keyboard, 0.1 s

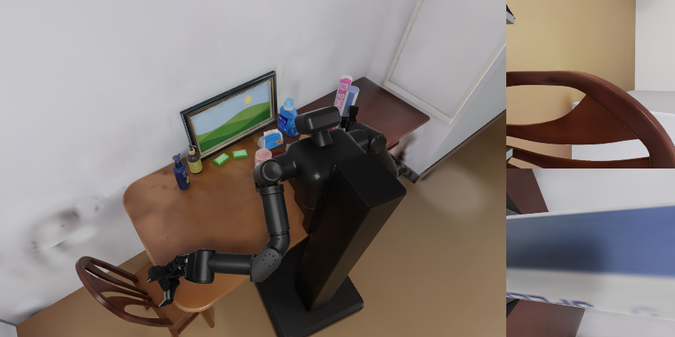R 563 1207 1387, 4 26 96, 100 0 -4, 66. L -402 1243 337, -66 58 -48, -59 0 81, 107. Camera 1359, 0 78 62, 100 0 0

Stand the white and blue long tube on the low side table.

R> x41 L> d1 f1 s2
